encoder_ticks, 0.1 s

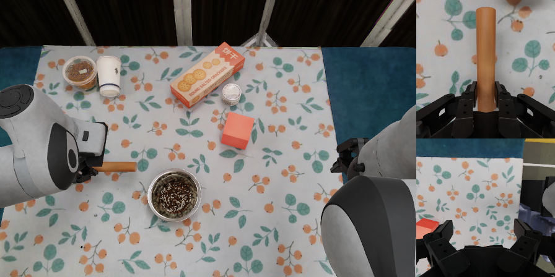R joints 0 -40 -1 -154 -1 112 44, 327 -254 309, -2 -1 -100, -100 -2 2, 85. L joints -21 11 21 -145 -17 153 61, 452 254 72, -2 -6 -100, -100 2 2, 24. Camera 229 -17 831, 36 -2 -93, -1 -100 2
2051,1594,2040,298,2036,3327,2549,85,1807,2177,2288,398,1853,3789,2745,24

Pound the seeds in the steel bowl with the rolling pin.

2051,1594,2040,298,2036,3327,2549,85,1779,2202,2301,384,1890,3848,2688,0
